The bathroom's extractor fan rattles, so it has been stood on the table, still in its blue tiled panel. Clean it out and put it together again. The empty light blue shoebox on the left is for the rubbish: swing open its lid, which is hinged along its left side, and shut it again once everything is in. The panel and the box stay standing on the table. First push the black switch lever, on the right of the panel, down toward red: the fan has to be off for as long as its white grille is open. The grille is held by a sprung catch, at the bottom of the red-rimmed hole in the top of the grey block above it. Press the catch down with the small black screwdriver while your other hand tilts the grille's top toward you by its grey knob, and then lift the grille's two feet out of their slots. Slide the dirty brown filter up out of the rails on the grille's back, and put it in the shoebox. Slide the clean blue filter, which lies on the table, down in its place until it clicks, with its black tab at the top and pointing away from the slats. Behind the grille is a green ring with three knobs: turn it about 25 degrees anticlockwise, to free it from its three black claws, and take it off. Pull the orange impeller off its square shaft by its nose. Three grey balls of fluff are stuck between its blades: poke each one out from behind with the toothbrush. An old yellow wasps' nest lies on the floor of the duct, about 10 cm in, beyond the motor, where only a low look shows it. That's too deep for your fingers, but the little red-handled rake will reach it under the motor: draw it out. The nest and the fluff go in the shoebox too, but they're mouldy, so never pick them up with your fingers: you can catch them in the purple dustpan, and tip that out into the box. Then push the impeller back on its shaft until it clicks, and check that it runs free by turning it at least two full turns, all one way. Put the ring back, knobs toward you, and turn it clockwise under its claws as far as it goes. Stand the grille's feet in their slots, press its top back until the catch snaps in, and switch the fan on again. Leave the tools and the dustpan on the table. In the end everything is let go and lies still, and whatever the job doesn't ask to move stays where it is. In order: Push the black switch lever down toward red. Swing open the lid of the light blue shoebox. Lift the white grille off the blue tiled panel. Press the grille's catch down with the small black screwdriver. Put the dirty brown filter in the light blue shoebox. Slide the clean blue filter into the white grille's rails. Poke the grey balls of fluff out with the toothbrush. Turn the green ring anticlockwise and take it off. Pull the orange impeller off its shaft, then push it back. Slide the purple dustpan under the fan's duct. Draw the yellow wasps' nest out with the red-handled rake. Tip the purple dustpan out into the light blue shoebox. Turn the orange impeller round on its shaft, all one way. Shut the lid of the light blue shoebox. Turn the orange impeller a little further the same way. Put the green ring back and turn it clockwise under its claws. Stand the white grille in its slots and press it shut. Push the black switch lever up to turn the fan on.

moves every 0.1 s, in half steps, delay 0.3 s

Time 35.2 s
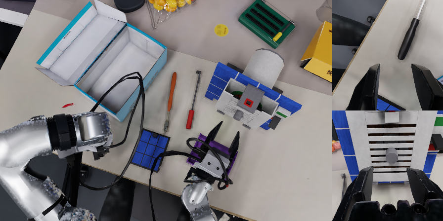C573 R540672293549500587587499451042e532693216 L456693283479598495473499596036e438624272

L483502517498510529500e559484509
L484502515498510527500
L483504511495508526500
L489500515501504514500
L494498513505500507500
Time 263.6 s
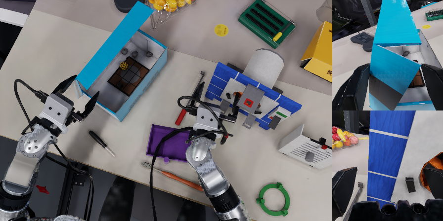C573 R535673319532503595593482469083e543681236 L455663315548520585580529448058e417670237

R526482484 L506540483532516539506
R530494482 L503546490532514539500
R531506481 L502552493532512539500
R530516482 L500558496532510539500
R524520484 L497560497533508536500
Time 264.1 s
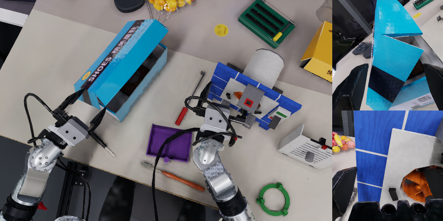C573 R539667316532503595593482469083e545681235 L458671309555517582562558447063e418672228

R519526488 L496562500532506537500
R514530492 L494562500532506537500
R507534497 L494542500521504526500
R499540503 L495524498510502513500
R490536506 L482500477
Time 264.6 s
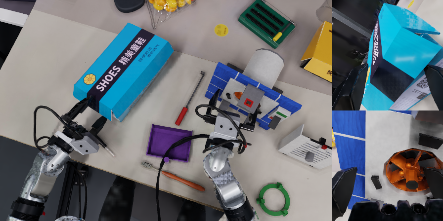C573 R544671313532504595594483469083e548682230 L458683309556511582540583461063e420675225

R482534509 L465488455
R475528514 L453478441
R473522515 L456466442506500498500
R482514509 L470472462506500498500
R480500510 L485478484506500498500
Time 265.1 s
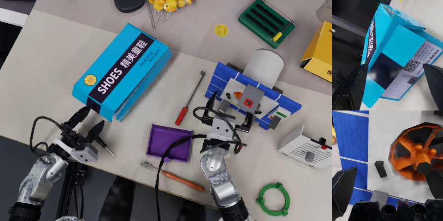C573 R543678314532503595594484469083e546684229 L454687303557513581532587463063e420674222

R477494513 L493486498
R469490503 L492494501
R470488488 L492496501
R477492485 L492496501
R482498481 L492498501
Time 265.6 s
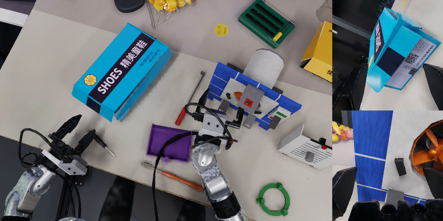C573 R538679317532504595594483469083e543684231 L451684297558511581533588464063e419669216

R486504480 L492498501
R486504480 L492498501
R488504481 L492498501
R489504483 L492498501
R489504483 L492498501
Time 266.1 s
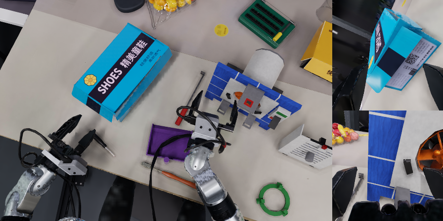C573 R534677314532503595594483469083e541685231 L451684297558511581533588465063e419669216

R491504482 L494500500
R492506484 L496502500
R494504490 L496502500
R498504494 L497502499
R499506496 L497502499
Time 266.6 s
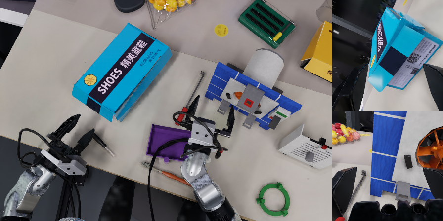C573 R532677311532503595594483469083e541686230 L450683298557510581533588466063e419669216

R499506496
R499506498
R499506498
R499506498
R499506498
R499506498
R499506498
R499504498
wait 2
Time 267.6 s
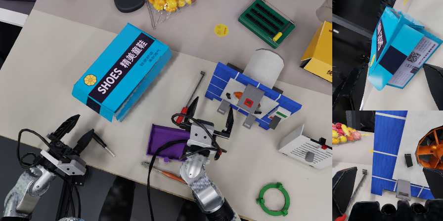C573 R531677310532503595594483469083e541687229 L450683297557511581533588466063e419669215

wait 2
R505504474496494500500
R510506449489488500500
R521510434481480501500
R530508435475474503500
R527506453482478503500
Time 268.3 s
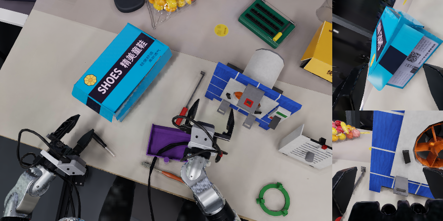C573 R533678307531505595594481470083e543687227 L450683297557511582533588466063e419669215

R529506454483478505460
R537510451481478505460
R540508454480480504461
R536504456481480505480
R541506450480478504492
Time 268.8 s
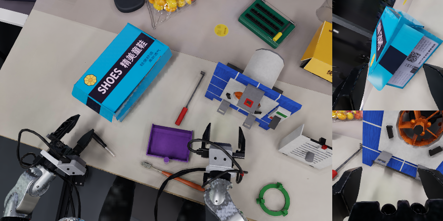C573 R540682295516520597597477489061e554683214 L450683297557511582533588466063e419669215

R544506453482482503500
R543498455484480504500
R546498452483480505500
R550500457484484502500
R548494458484484502500
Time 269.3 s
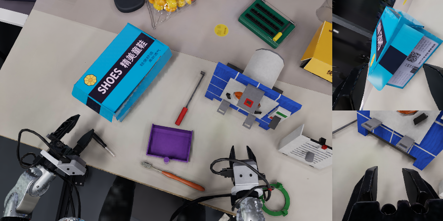C573 R548686283501538592597478508031e563672199 L450683297557511582533588466063e419669215

R550494453482482503500
R550496457483486500500
R551490459485484499500
R557492452482482498500
R555494453483486496500
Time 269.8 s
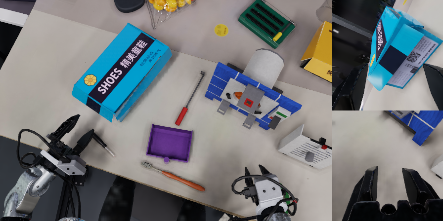C573 R557689271487554583595483526031e565659188 L450683297557511582533588466063e419669215

R555490453485486495500
R555490449481484496500
R554492451481486496500
R554492451483486496500
R549494451483486496500
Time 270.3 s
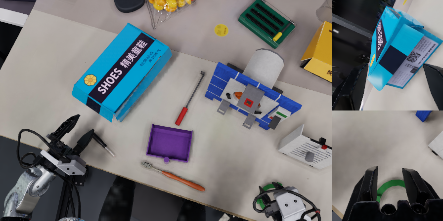C573 R565691260476566571591490541031e565652183 L450683297557511582533588466063e419669215

R549494451483488496500
R538492466488492496500
R532492472490494497500
R529492476492494497500
R527492476493496498500
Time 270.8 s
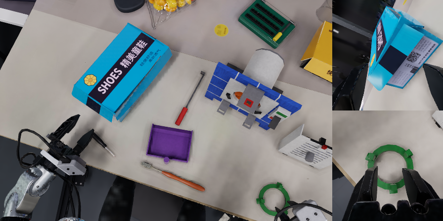C573 R574692249469576557585496553031e565648183 L450683297557511582533588466063e419669215

R524494480495496498500
R521494483495498498500
R518494485495498498500
R518492486495498498500
R518494486
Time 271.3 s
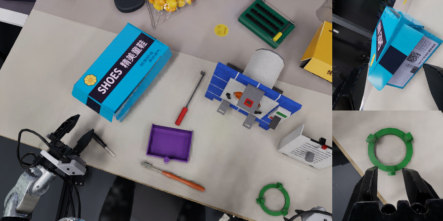C573 R578692243466580550582498557031e565647183 L450683297557511582533588466063e419669215

R517494489497500499500
R513492495
R510492498
R510492503
R508490503
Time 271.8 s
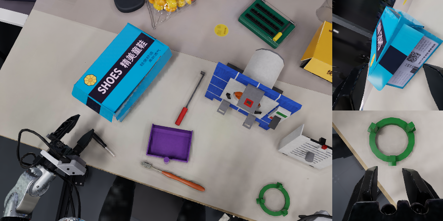C573 R579692240465582546580500560031e565647184 L450683297557511582533588466063e419669215

R508490503
R510490503
R510490503
R510490503
R508490503
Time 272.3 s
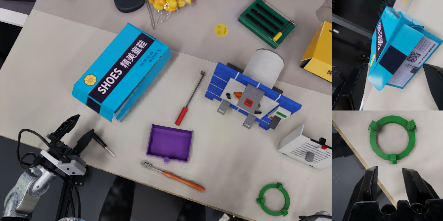C573 R580692240465582546580501560031e565647184 L450683297557511582533588466063e419669215

R508490503
R510490503
R510490503
R510490503
R508490503
R508490503
R510490503
R510490503
R510490503
R508490503
R508490503
R508490503
R510490503
R510490503
R507494502
R507494502
R507494502
R507494502
R505494502
R505494502
R505494502
R505494502
R499508509
R493524516
R488536520
R488540518
R489536515
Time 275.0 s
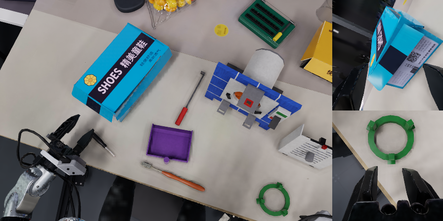C573 R580693241466582546581500559031e566647184 L450683297557511582533588466063e419669215

R491534510
R496520506
R500510500
R502500499500502500469
R504498500502502499469
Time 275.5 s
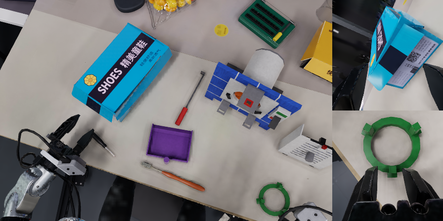C573 R577700245466582546580500560031e566649186 L450683297557511582533588466063e419669215

R504496500502502499484
R505496502502502499492
R505496502500502500493
R505496502500502500493
R503470503503500497493
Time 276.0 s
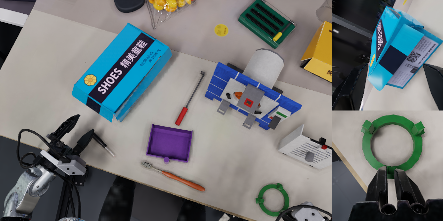C573 R576701244465582546580500560009e566650186 L450683297557511582533588466063e419669215

R502442506507500495493
R492436524520496486493
R487446544533494481493
R482460552539492474493
R483470550539490472493
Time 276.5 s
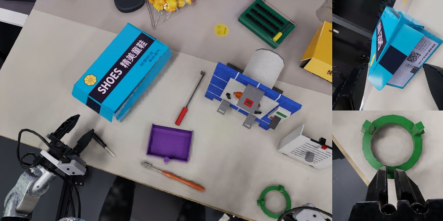C573 R576698244467583546580499560009e566648185 L450683297557511582533588466063e419669215

R478472549538490470493
R478474549536490471493
R476474548536490471493
R476478548535490474493
R472480545535492474493
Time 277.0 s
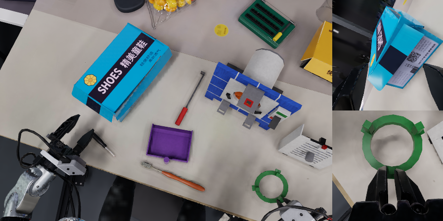C573 R571691254477573564573470561009e564651181 L450683297557511582533588466063e419669215

R471480546535492474493
R467480543534492472493
R467478543534490472493
R467478541532490472493
R468480540532492472493
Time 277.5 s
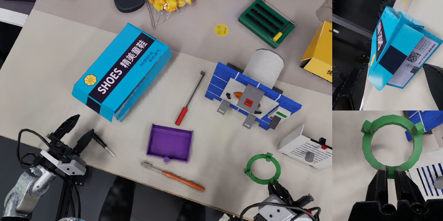C573 R566687264486558580560441553009e563655181 L450683297557511582533588466063e419669215

R468480540532492472493
R468482540532494472493
R469482542532494472493
R469482542530494473493
R472482543530494471493
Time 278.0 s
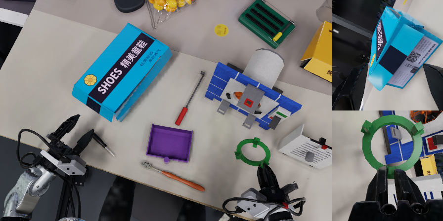C573 R559681273491538592541417538009e564659184 L450683297557511582533588466063e419669215

R472484545530496471493
R477484550530496471493
R483486550528498472493
R491494531517498478493
R498496529514500482493
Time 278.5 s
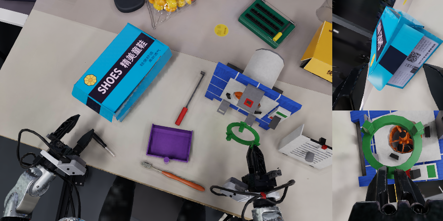C573 R552675284492515598521404517009e565666192 L450683297557511582533588466063e419669215

R501494530513498484493
R500488534516498485493
R501494523511498489493
R505496519507500495493
R507496517
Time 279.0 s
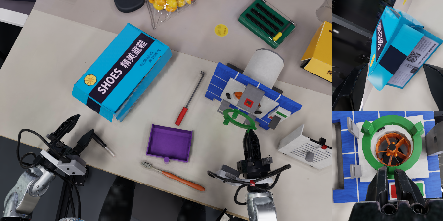C573 R550673292491502600507400502009e565671200 L450683297557511582533588466063e419669215

R509496518
R508496516
R508496516
R508496516
R507496512
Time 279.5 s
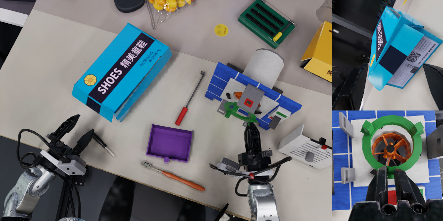C573 R551672296491499600503400499009e565672204 L450683297557511582533588466063e419669215

R505496507
R501494504
R501492502
R501492502
R501492502
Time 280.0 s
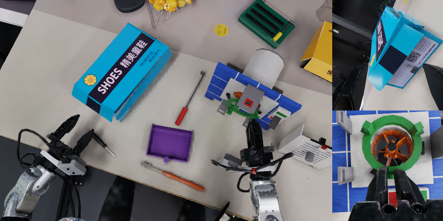C573 R552673298491499600502400499009e565672206 L450683297557511582533588466063e419669215

R501492502
R501492502
R501494502
R501494502
R503496501
R503496501
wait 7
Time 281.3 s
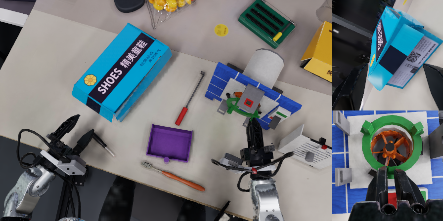C573 R552672299491498600503400499009e565671206 L450683297557511582533588466063e419669215

R501500504499498498493
R503500507499498496493
R505502509498498494493
R505504509495498493493
R505508509495496493493
R505508509496496495493
R505508509
R505506507
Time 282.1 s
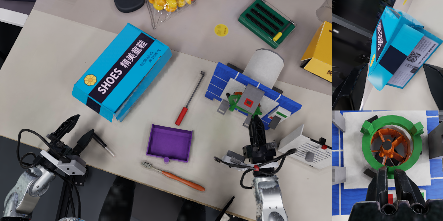C573 R553671300489499599500400499009e565671208 L450683297557511582533588466063e419669215

R505504507
R502504506
R502504506
R503504507
R505504509
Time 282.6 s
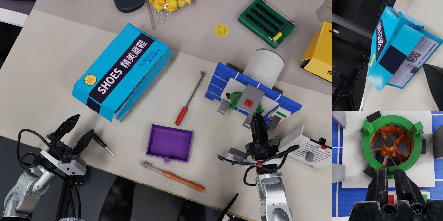C573 R554672302488500599498400500009e566670209 L450683297557511582533588466063e419669215

R508504510
R509502507
R510502505
R507502502
R507502502
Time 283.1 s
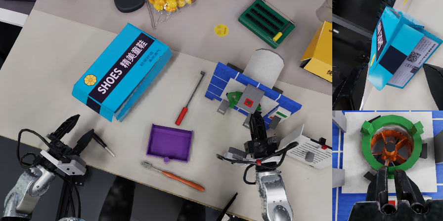C573 R553672303486500599498400500009e566670211 L450683297557511582533588466063e419669215

R507502502
R507502502
R507502502
R505502502
R504502500
R504502500
R504502499
R503502497500506500493
R502502495501508502493
R504502494501508502493
R502502493
R497500493502504499493
R496500495
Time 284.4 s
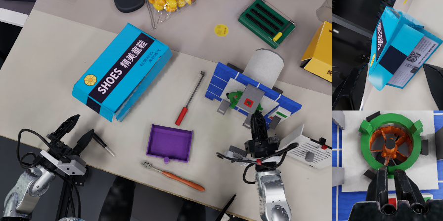C573 R554672303489500599500400500009e566670211 L450683297557511582533588466063e419669215

R497500497
R497500499
R498500501
R501500502
R501500504
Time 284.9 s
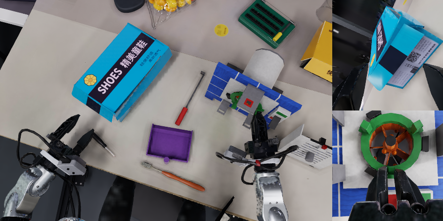C573 R555672303492499600500400499009e565671210 L450683297557511582533588466063e419669215

R502500506
R502500506
R501500504
hold
hold
hold
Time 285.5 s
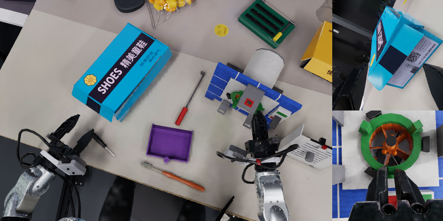C573 R555672303492499600500400499009e565671211 L450683297557511582533588466063e419669215

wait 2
R501502502502500506493
R501504502507500512493
R499504503509500518493
R499504503510500520493
R498504501509500518493
R498504501512500519493
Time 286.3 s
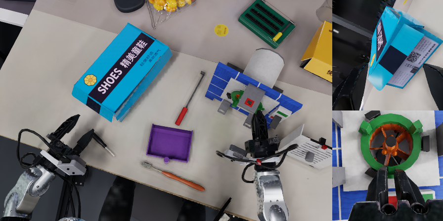C573 R555673304492496600504400496009e565672211 L450683297557511582533588466063e419669215

R497504499512500519493
R497504499512498519493
R497504499509498518493
R497504499509498518493
R497504499510498520493
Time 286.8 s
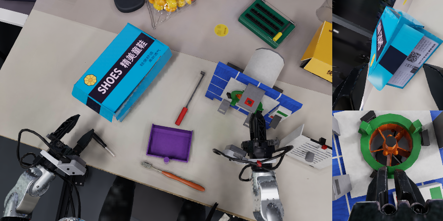C573 R555674304493487599517402489009e562675211 L450683297557511582533588466063e419669215

R497504499512500519493
R496504500512500519493
R496504500512500519493
R496504500512498519493
R496504500512498519493
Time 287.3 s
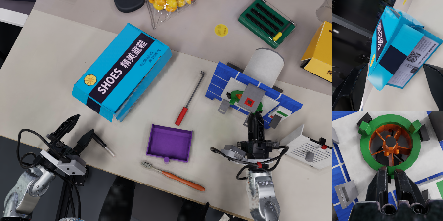C573 R555675304495480598530406482009e560678212 L450683297557511582533588466063e419669215

R496504500512498519493
R496504500512498519493
R496502500507498512493
R497500499503500507493
hold
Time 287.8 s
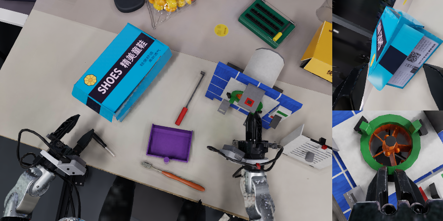C573 R554676304498471596542413475009e558680214 L450683297557511582533588466063e419669215

hold
hold
hold
hold
hold
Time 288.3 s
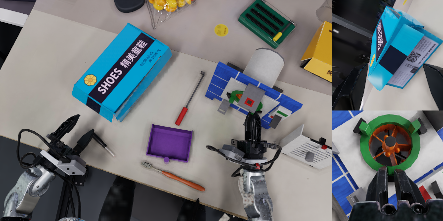C573 R554676304499470595545415473009e557681214 L450683297557511582533588466063e419669215

hold
R497500499502500499523
R499500498502500499523
R496504500499498498517
R492506501
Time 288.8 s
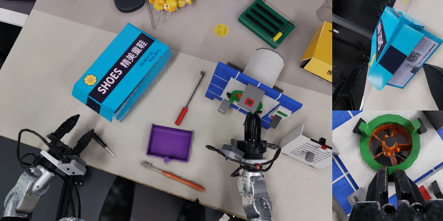C573 R555676304500469595546415473011e557681214 L450683297557511582533588466063e419669215

R492504501
R492504501
R492504501
R490510487
R492514473
R490514463
R489510461499494498500
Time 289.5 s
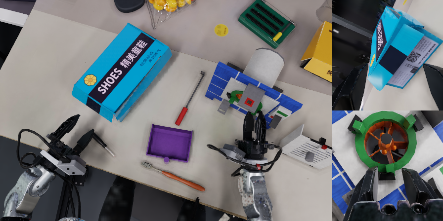C573 R556676304502468595546416471030e557681214 L450683297557511582533588466063e419669215

R488504475501494497500
R489500489500494496500
R488500485497498510512
R487504473492500524512
R500504466491504538507
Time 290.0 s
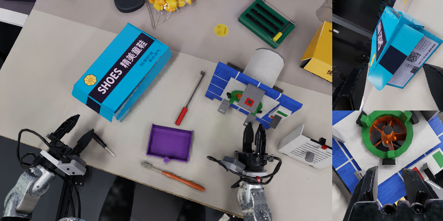C573 R556679297503469595546416472030e557681207 L450683297557511582533588466063e419669215

R510498466493504542500
R524500467493506542500
R530502467494506541500
R535502469494506541500
R540504470494504541500
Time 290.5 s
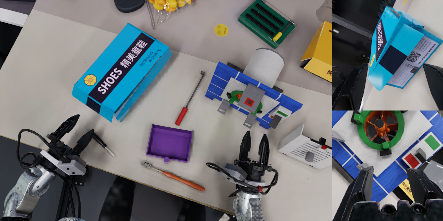C573 R558680291513475596563427473042e555682200 L450683297557511582533588466063e419669215

R542504469494504541500
R543504468495506543500
R542502469495506543500
R544502470495506543500
R546504469494506541500e495490472
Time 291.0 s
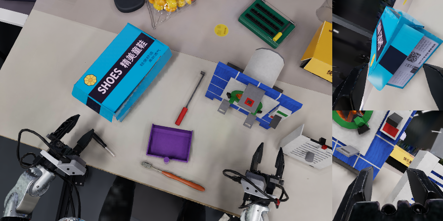C573 R568682283527487595580449470042e555680193 L450683297557511582533588466063e419669215

R546504469494506541500e494490474
R529500480498504527500
R526500484498502522500
R525502482498502522500
R527504481496502523500
